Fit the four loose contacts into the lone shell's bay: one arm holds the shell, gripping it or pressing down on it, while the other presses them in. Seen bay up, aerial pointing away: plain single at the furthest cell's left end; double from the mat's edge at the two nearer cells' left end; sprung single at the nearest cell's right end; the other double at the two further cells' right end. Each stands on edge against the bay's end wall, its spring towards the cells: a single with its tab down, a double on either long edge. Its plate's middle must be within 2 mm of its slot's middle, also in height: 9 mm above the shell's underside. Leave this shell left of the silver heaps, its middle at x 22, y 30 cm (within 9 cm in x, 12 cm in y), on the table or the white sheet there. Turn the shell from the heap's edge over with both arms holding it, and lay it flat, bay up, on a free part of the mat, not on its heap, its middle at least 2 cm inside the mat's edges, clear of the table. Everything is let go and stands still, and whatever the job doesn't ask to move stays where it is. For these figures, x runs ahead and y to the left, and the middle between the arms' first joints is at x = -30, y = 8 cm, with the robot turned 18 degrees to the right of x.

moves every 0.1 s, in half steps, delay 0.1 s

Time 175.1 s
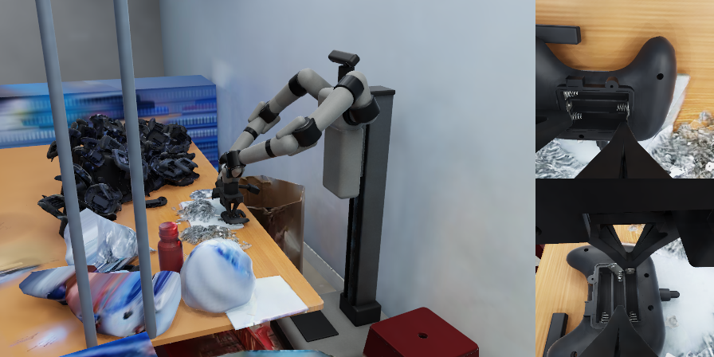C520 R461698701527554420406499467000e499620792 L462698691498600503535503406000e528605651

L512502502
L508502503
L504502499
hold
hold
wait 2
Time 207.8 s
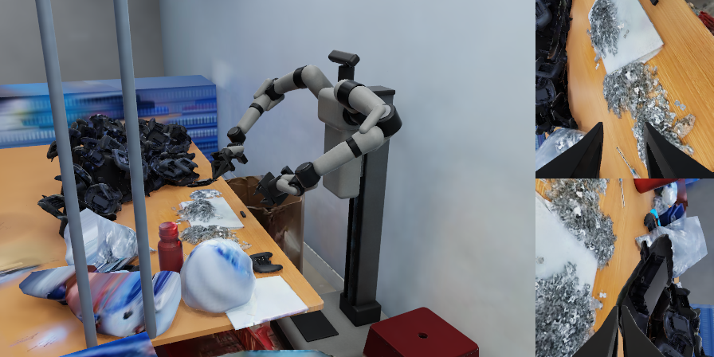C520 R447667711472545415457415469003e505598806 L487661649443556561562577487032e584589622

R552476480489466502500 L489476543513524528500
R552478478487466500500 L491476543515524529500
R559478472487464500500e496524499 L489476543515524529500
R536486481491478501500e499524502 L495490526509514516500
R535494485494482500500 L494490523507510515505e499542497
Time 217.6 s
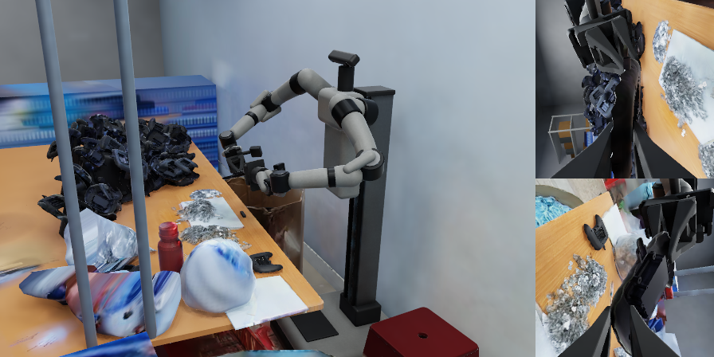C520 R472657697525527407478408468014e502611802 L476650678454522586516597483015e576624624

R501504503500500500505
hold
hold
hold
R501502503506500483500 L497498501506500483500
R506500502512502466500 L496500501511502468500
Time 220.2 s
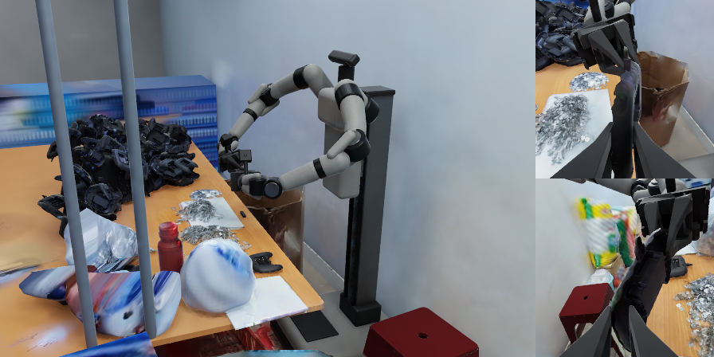C520 R475654700556508417419525448013e499602798 L474654679486517598599497515015e563609625

R506488496512494460500 L500502494512498462500
R505486493510494461500 L501504492511498464500
R503484491510494461500 L499504491511498464500
R503484492510496461500 L501504492510498461500
R503484492510494461500 L501502492510498461500
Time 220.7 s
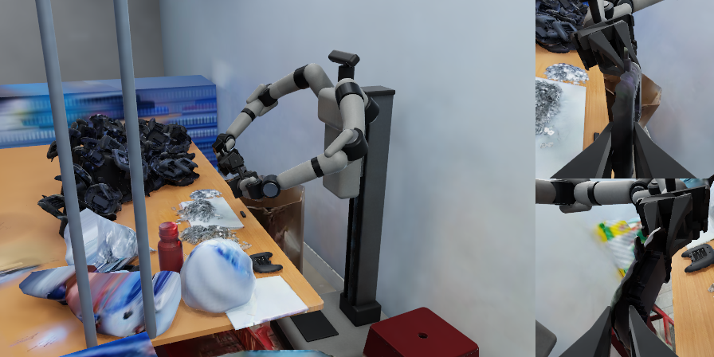C520 R475653700559497419435558451013e498602795 L475655679489510599591461514015e561608625

R501484490510494461500 L501502492510498461500
R500484489509494463500 L501504490512496462500
R500484489509494463500 L503502491512496462500
R500484489510494461500 L505504491512498462500
R500482489510494461500 L505502491512498462500
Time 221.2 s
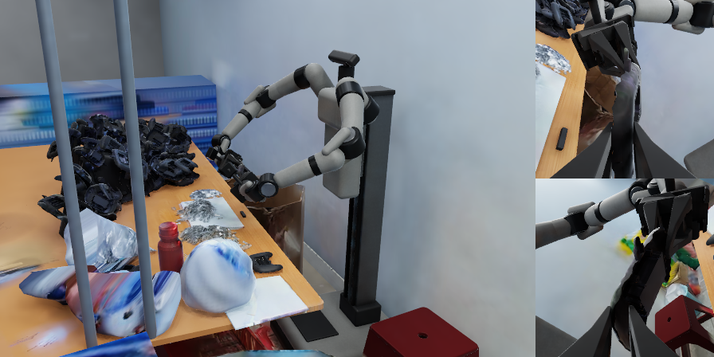C520 R474652700558486420461581457013e496604791 L476656679488503599572431511015e559607626

R497482490510494461500e493516483 L505502493512496462500
R495484490509496463500e493520483 L505500491512496462500
R498488489509496463500 L505504491510496461500
R498492489510494461500 L506506494512496462500
R500490489504496476500 L503504492506496477500
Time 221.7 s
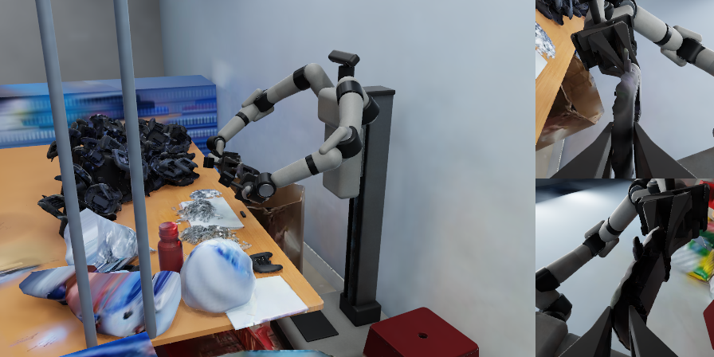C520 R473651700555476420493594467013e494607786 L477656680484496599544410503015e557606627

R502488488498498493500 L499500491500498494500
R501488492 L501500492
R501488492 L501500490
R501488490 L501502490
R503488491 L501502490
R503490492 L503502492
R503490492 L502502494
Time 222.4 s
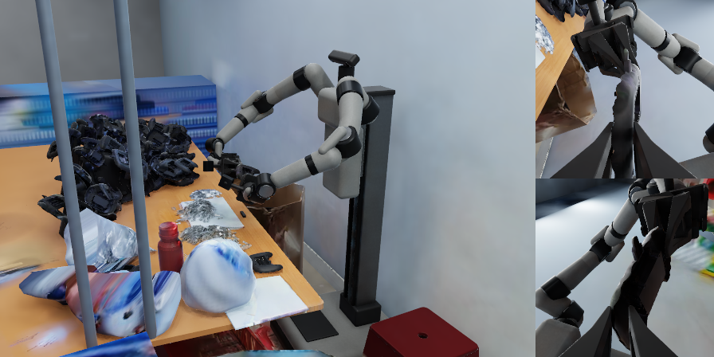C520 R472651700553473420500595468013e493608784 L477656679483495598538408502015e557606627

R502494494 L501504496
R501494496 L501504496
R503496497 L501504498
R503496497
R501496498499500502524
R501496498499500502524
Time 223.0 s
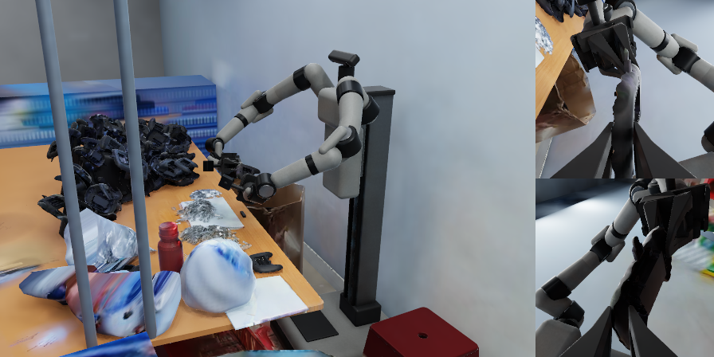C520 R473650699554473420500595468017e493608784 L477655679483495598538408502015e557606627

R498496499500500500515
R494502504
R494504504
R494502504
R497504503
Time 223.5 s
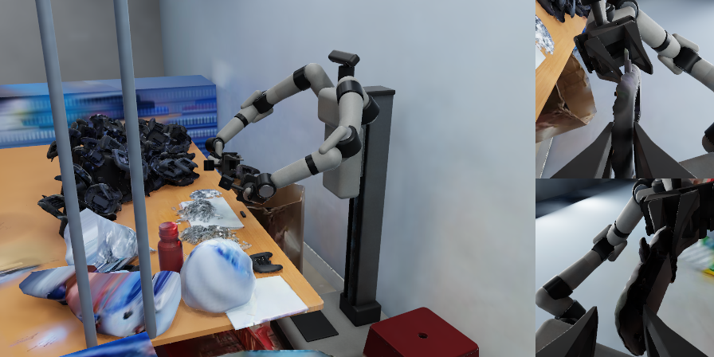C520 R473649698554472421500594467035e493607784 L477656679482495598538408503015e557606627

hold
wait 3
R483508524500514500500
R466516547500526500500
R466524554502526501500
R466524554503530499500e525512556 L495518502495490490500
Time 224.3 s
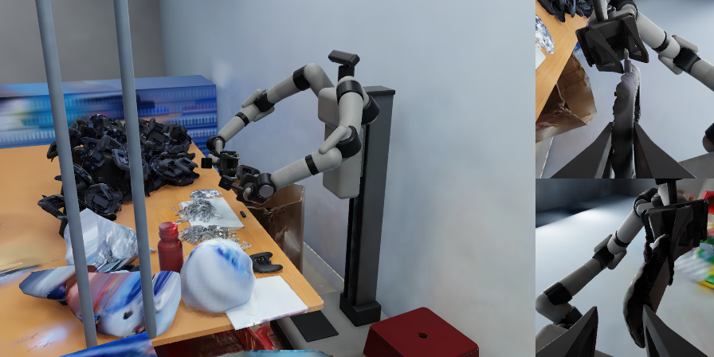C520 R468650703546472416496594467035e495607788 L477656679483496598538408503015e557606627

R462514554498536499500e529510561 L489538502489480477500
R475510540498524499500 L497528503493486483500
R474510542503524499500 L499530502492486482500
R466496541500532500500 L494540500487478476500
R460494554501538498500 L494548504487476472500
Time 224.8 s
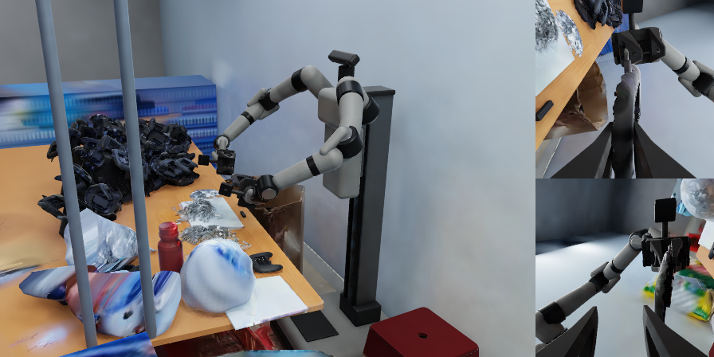C520 R460651713524471407488594468035e500607799 L474663679469509595523404516015e558607627

R458502559503540497500 L497550503487476472500
R459500555503540499500 L495548502487476472500
R460496552503540499500 L493546502487474472500
R477500534503524499500 L490546503486474474500
R497506514503506499500 L492548504486474474500
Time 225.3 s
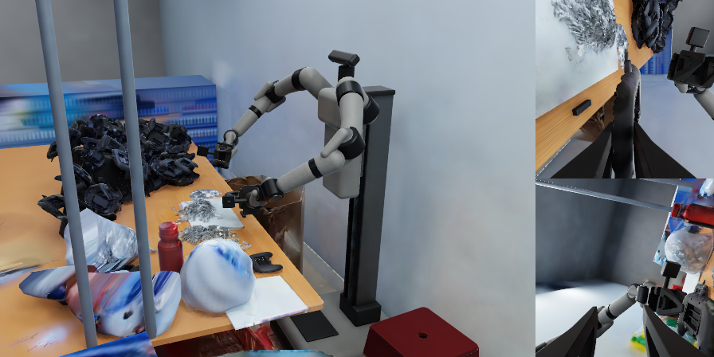C520 R449648726492472404479594474035e506601808 L471676679453531583493405532015e559608627

R504508501e506512508 L494552504490480480500
R503506499e506514508 L497552508493486483500
R506510500 L500552511499492491500
R505512504 L502546505
R501504503 L501538503
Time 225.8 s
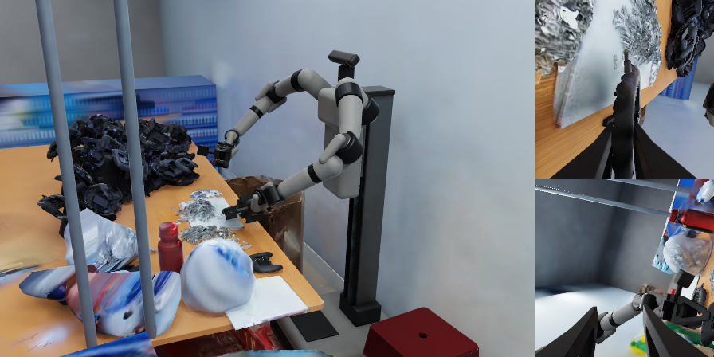C520 R449649726490471405479594474035e508602810 L470689680448545573475410537015e558612628

L497522503e504532506
L493512502e505530504
L503518503
L507520509
L502514505
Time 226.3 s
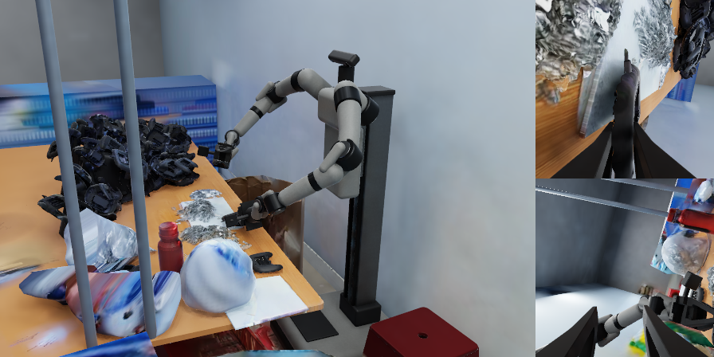C520 R449649727490472404479594475035e508602810 L470695680448544573475410537015e558618630

L499508502
L500508500
L502512501
L503514499e505520504
L503514499e505520504
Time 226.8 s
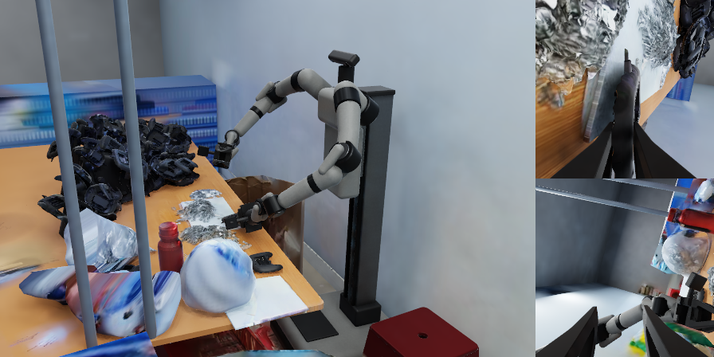C520 R449649726490472404479594475035e508602810 L469697680447543573476410536015e557620630

Re504508506 L508514501
Re504508506 L506510500
R504504501 L506510500
R502504501 L506510500
L506510500
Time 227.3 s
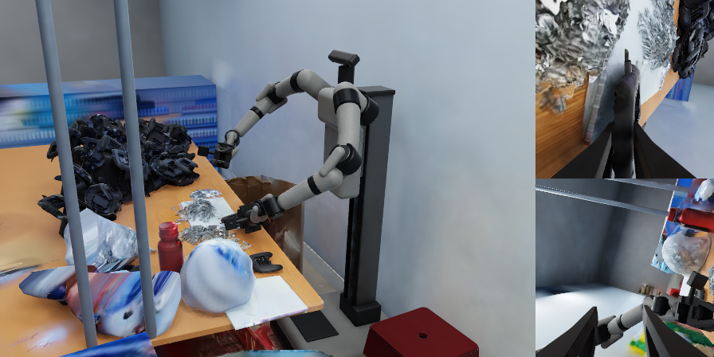C520 R449649726490472404479595475035e508603811 L469697680447542573477409535015e558621631

R498496499 L506510500
L506510500
L506508500
L506508500
L506508500
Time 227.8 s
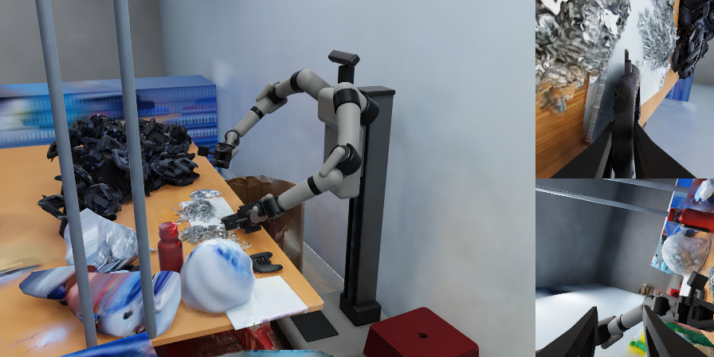C520 R449649726490472404479594475035e508603811 L469697680447542573477409535015e558622631

L506508500499500497514
L506508502
L502500505
L496494505502500501496
L492494506500500500504
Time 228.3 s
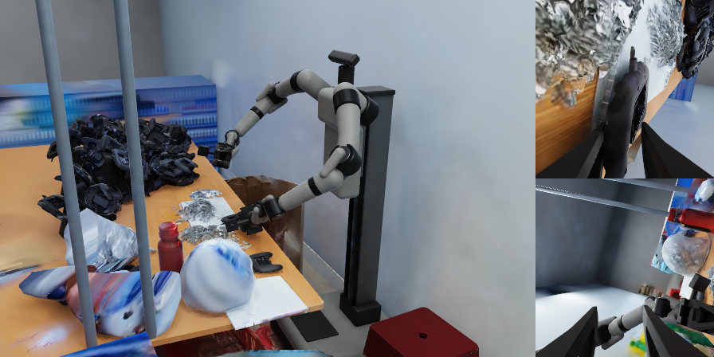C520 R449649726490472404479594475035e508603811 L470699680448544573475410536027e558622631

L490494511
L489492513502500501510
L490494511501500503506
L498494495
L507494481
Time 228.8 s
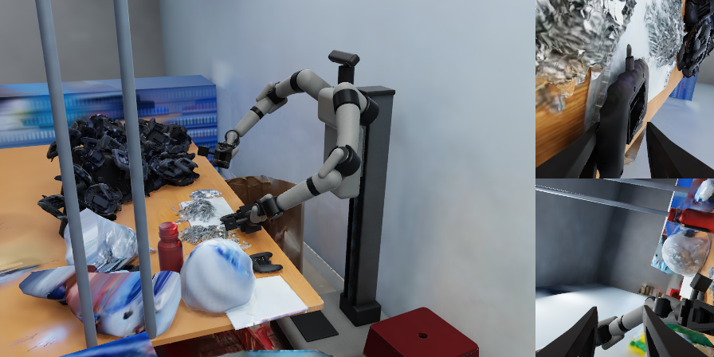C520 R449649726490472404479594475035e508603811 L469699682448544573475410537035e557623631

L513494475e519498490
L517494470e521496488
L516492474
L516490474
L514466473
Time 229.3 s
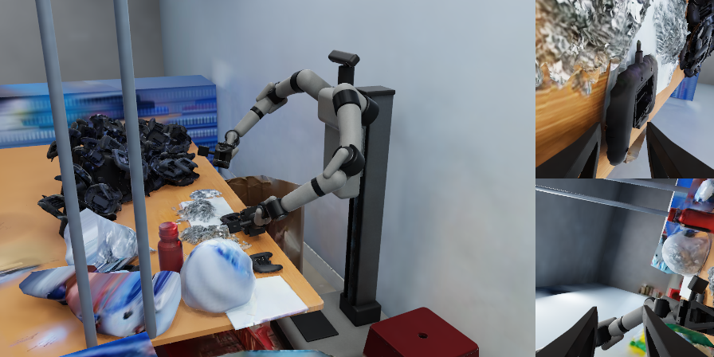C520 R449649726490472404479594475035e508603811 L473700677448545573475411537035e561621629

L513446475
L520424467
L530414458
L538412448
L540412448
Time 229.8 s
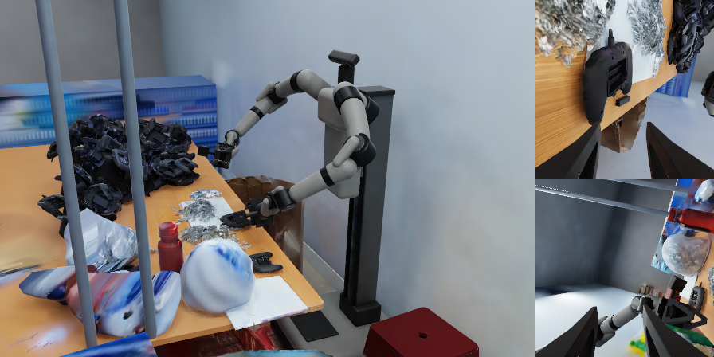C520 R449649726490472404479594475035e508603811 L479686670448544574475410536035e568611624

L522442469
L505474487
L499490504
L499492504
L499494504
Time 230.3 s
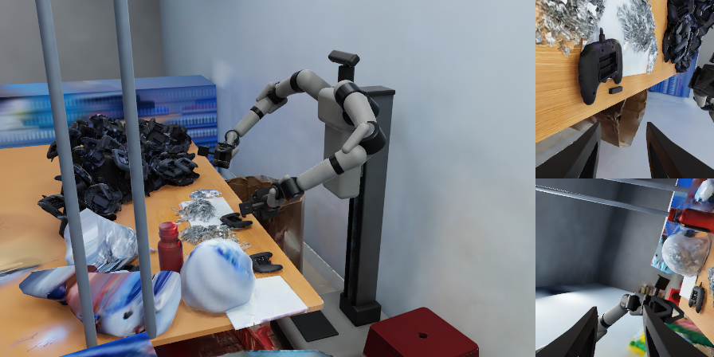C520 R449649726490472404479594475035e508603811 L483677665448545572475411538035e574602622

L499494504
L499494502
L499496502
L499496502
hold
hold
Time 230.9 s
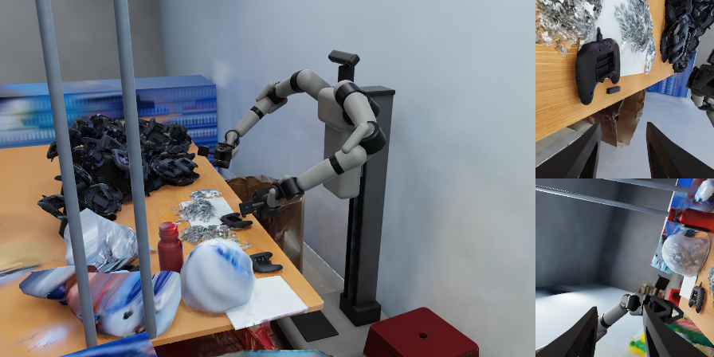C520 R449649726490472404479594475035e508603811 L483677665448544573476410537035e574602622

hold
hold
hold
hold
hold
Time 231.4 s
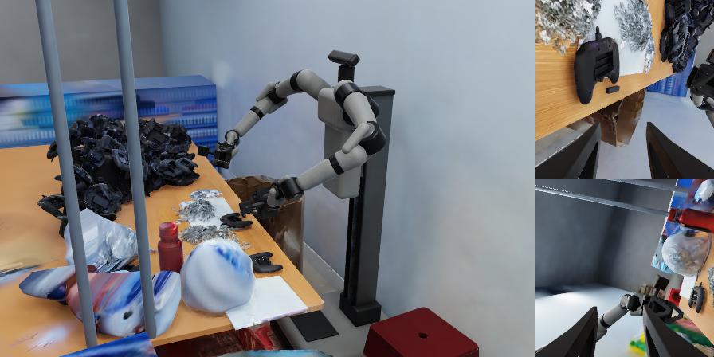C520 R449649726490472404479594475035e508603811 L483677665448544573476410537035e574602622

hold
hold
hold
hold
hold
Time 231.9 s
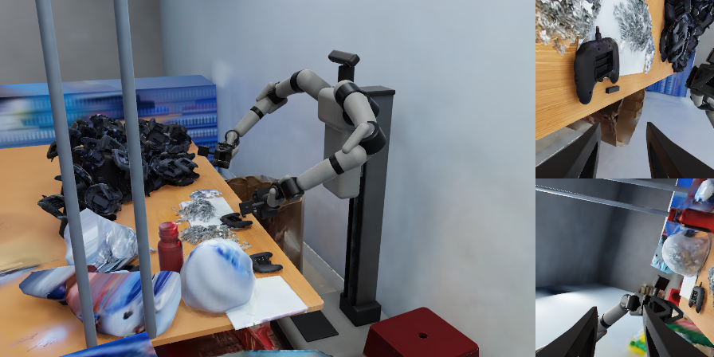C520 R449649726490472404479594475035e508603811 L483677665448544573476410537035e574602622

done
